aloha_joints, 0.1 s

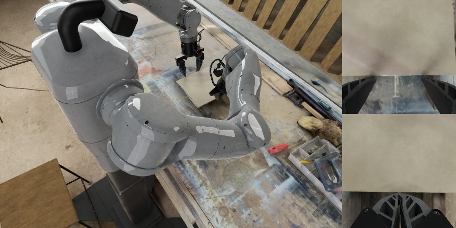R joints -32 -74 23 -68 -8 45 70, 473 10 62, 2 26 -96, 100 -7 0, 0. L joints -6 -53 43 -67 -44 5 -53, 483 211 61, -3 -26 -97, -100 8 1, 69. Camera -105 -416 840, 36 49 -79, 81 -59 1
[-0.107, -0.933, 0.746, -1.164, -0.765, 0.095, -0.924, 0.88, -0.566, -1.296, 0.400, -1.187, -0.135, 0.788, 1.213, 0.00]

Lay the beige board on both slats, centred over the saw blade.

[-0.183, -0.879, 0.752, -1.207, -0.752, 0.102, -0.965, 0.99, -0.522, -1.230, 0.400, -1.272, -0.122, 0.823, 1.270, 0.52]
